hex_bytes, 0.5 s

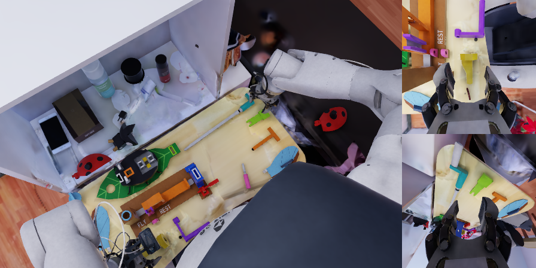R 199 1072 445, -15 99 -1, 89 13 -44, 47. L -151 1104 -31, 53 77 37, 57 0 -82, 71. Camera 1150, 0 95 30, 100 0 0

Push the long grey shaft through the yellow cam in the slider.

9017648737546E7C319EF8008008008008008006D2
